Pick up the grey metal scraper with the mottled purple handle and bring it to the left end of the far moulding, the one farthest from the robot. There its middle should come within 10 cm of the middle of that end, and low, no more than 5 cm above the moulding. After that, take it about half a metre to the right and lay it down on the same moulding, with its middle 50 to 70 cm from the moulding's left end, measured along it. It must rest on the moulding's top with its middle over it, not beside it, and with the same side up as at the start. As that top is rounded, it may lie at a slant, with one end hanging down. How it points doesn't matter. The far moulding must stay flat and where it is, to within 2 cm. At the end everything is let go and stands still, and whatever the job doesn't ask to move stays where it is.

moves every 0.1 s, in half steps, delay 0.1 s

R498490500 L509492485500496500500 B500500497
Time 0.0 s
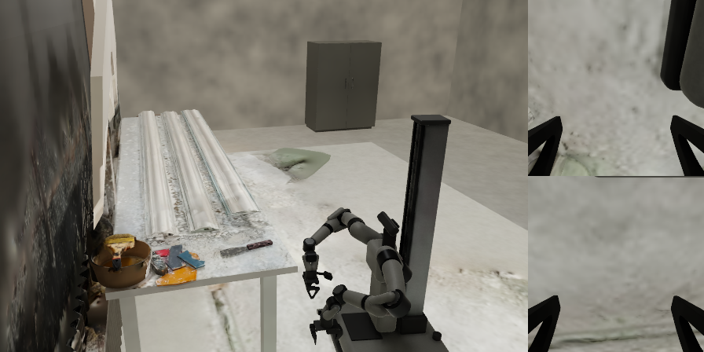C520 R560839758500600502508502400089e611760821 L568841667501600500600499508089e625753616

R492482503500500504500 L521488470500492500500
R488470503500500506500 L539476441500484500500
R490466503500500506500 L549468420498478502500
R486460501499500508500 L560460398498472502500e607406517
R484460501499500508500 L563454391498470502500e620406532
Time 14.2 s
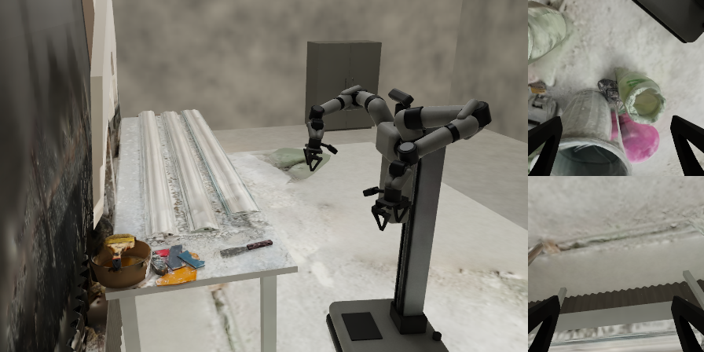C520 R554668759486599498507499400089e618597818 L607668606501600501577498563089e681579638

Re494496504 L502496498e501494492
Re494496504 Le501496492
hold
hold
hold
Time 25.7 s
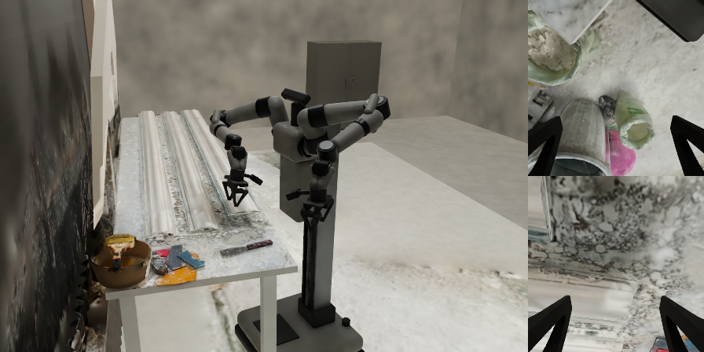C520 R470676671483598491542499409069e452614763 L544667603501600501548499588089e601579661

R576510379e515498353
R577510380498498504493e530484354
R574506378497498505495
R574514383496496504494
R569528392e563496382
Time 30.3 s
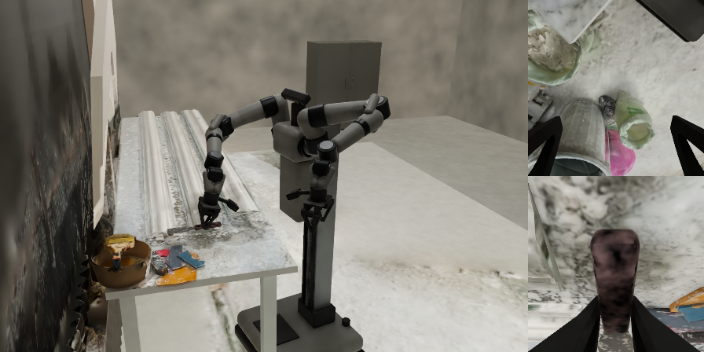C520 R440685641475597494527501404024e456611731 L544667603501600501548499588089e601579661

R383496533497512501490
R405500529498510499490
R420500522498508499490
R445498513
R467496504497502501490e497510496
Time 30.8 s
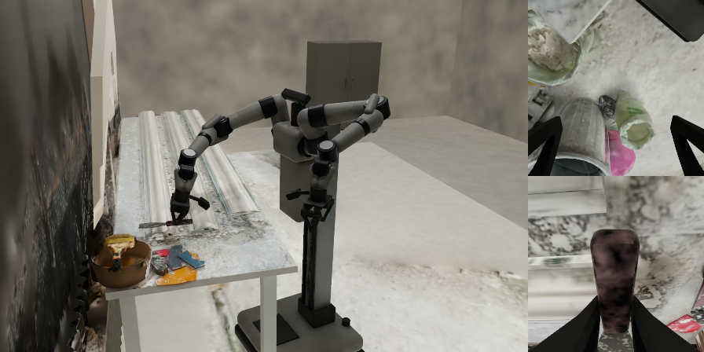C520 R414686649474597497517502401024e455613732 L544667603501600501548499588089e601579661

R491494496e498508499
R501494494
R503492495
R503490495
R503490495
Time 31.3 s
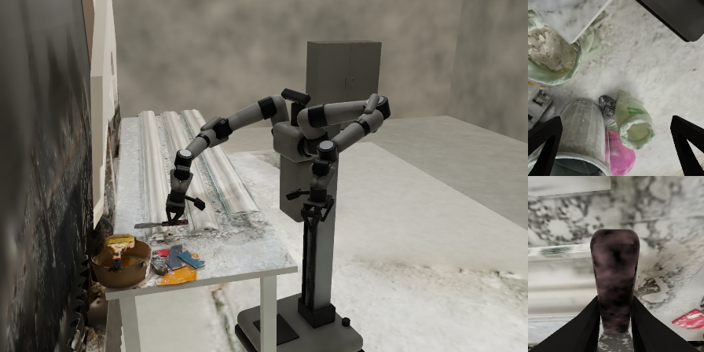C520 R412687649475597496516500401024e455614732 L544667603501600501548499588089e601579661

R500490496
R499492497
R499492497
R501494498
R501496498
hold
R495498520500502500490
R487496540500506500490
R470498583502512501490
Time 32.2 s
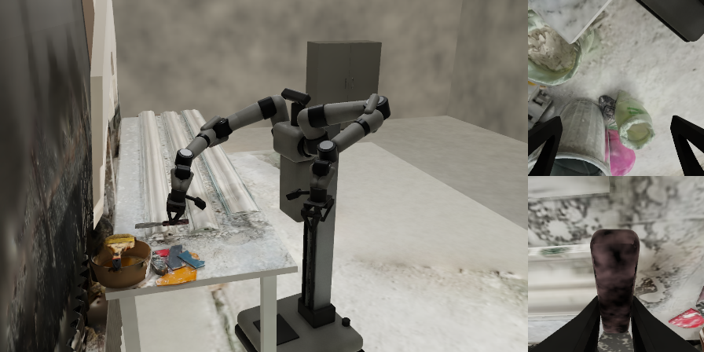C520 R412686650475597495517499402024e454614735 L544667603501600501548499588089e601579661

R455498616502518501490
R447498637502520501490
R442494643502522501490
R445494645500520500490
R451494643499520502490e508478600
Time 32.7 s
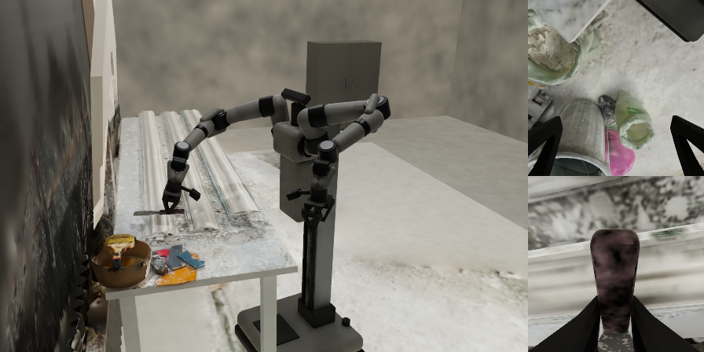C520 R403686677475597499504500400024e452609755 L545667603501600501548499588089e601579661

R452494646501520503490e514482597
R454500645500520500490
R454504645501520498490
R456502646501520498490
R456500641500520500490
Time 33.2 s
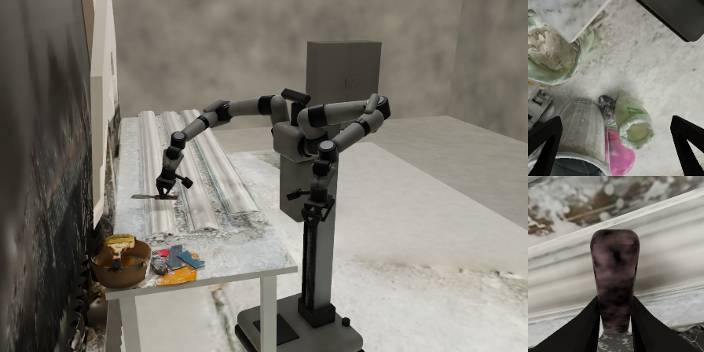C520 R391684711473596503489500401024e456604775 L545667603501600501548499588089e601579661

R456502646500520500490
R453504651501522498490
R456504650501522498490
R457502644500520500490
R457496639500520500490
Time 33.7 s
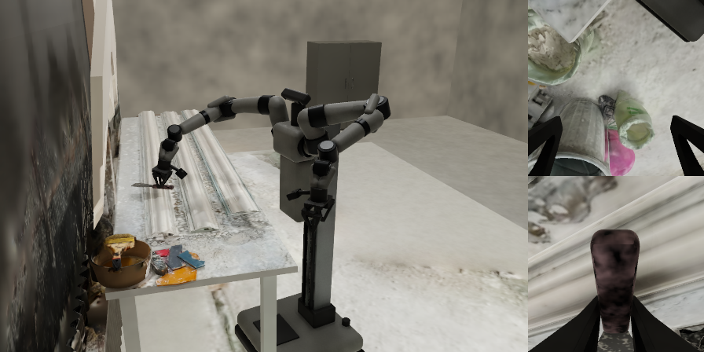C520 R381685745476597507473500404024e460603786 L545667603501600501548499588089e601579661

R461500626500516500490e503514521
R468504614500512500490e498518517
R479518590501506498490
R485526575
R492526543
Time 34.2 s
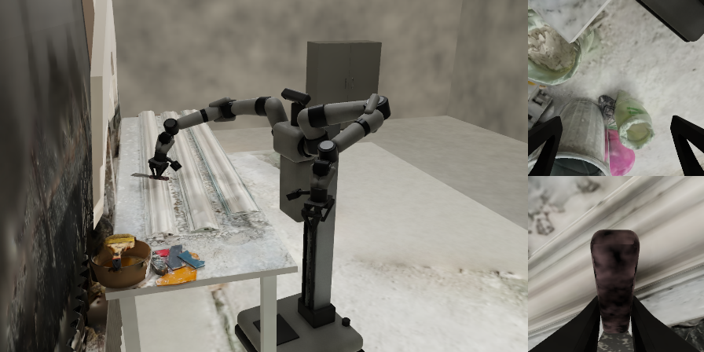C520 R372685772476596510465501407024e461606789 L545667603501600501548499588089e601579661

R496524516
R500516500
R500506500
R498498504
R497498505
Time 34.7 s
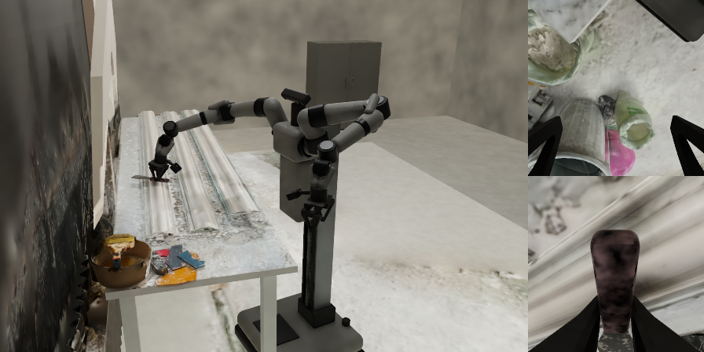C520 R372689776476597510465501406024e459608788 L545667603501600501548499588089e601579661

R497498505
hold
hold
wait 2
R502498501500500500523
R500498500500500500523
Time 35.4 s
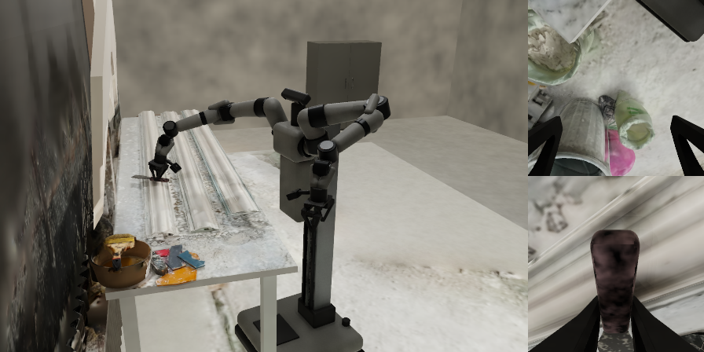C520 R371689776476597510464501407024e459608788 L545667603501600501548499588089e601579661

R500498500500500500520
hold
hold
hold
hold
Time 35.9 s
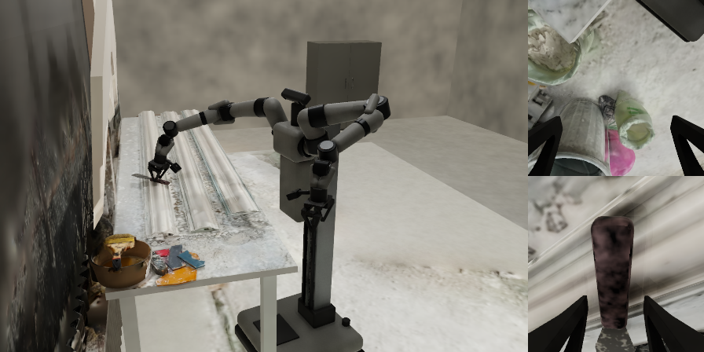C520 R371689776476597510464501407044e460608789 L545667603501600501548499588089e601579661

R502478501
R503460499
R510428498500500500518
R514400494501500503518
R519396494501500503529
R521406497502500501520
R521430497503500499520
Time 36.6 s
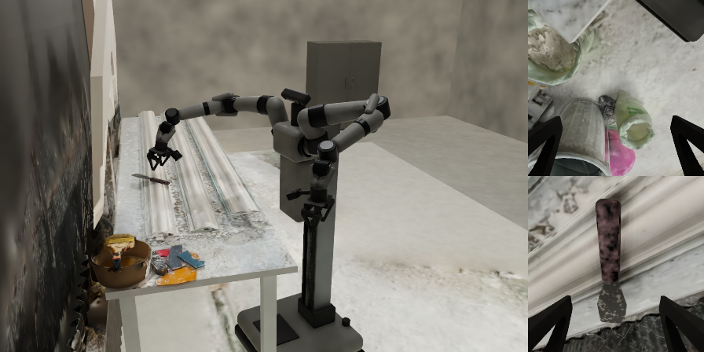C520 R374671774475596508464499407075e464600792 L545667603501600501548499588089e601579661

R520446496503500499511
R512472499503500499506
R505488503
R505500503
R505500503
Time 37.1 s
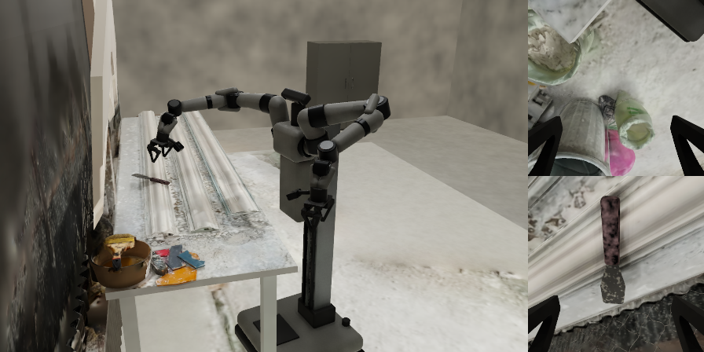C520 R376662773475596509464499407089e467595794 L545667603501600501548499588089e601579661

R505500503
R504498502
hold
hold
R500496500
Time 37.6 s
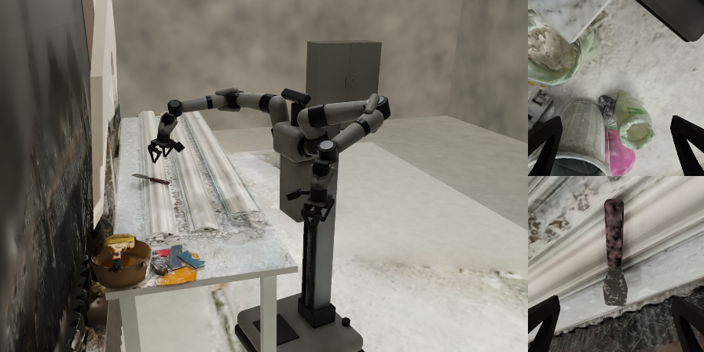C520 R377663774476596510464500407089e468595794 L545667603501600501548499588089e601579661

hold
hold
hold
hold
hold
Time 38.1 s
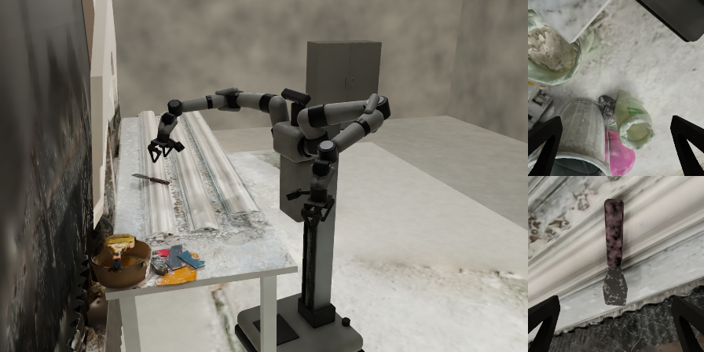C520 R377663774475596510464500407089e468595794 L545667603501600501548499588089e601579661

hold
hold
hold
hold
hold
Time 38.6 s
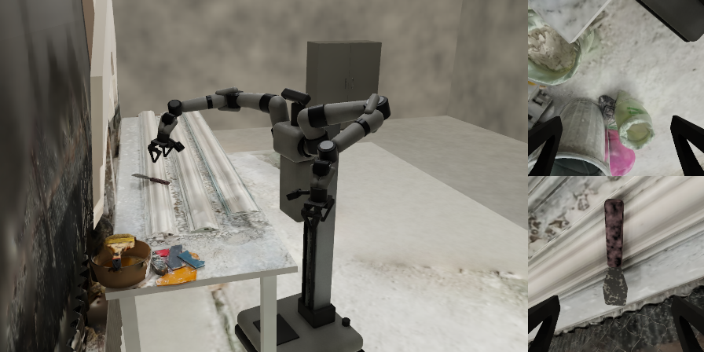C520 R377663774475596510464500407089e468595794 L545667603501600501548499588089e601579661

done
